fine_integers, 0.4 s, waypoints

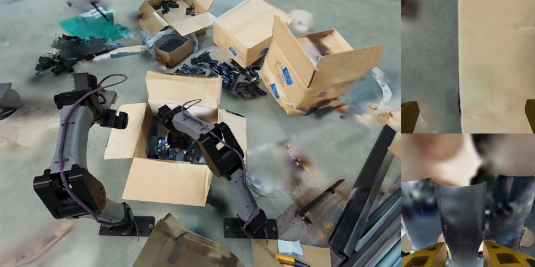R 325 51 26, -2 -1 -100, -8 -100 1, 31. L 340 310 214, 37 9 -93, -6 -99 -12, 93. Camera -90 -34 869, 51 0 -86, 2 -100 1
32515,5063,2557,31259,-1193,-237,3125,33959,30990,21401,-29801,1182,-5629,9334

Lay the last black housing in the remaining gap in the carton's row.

32603,4991,2188,31278,-1195,-76,2024,33958,30989,21403,-29798,1209,-5628,9438
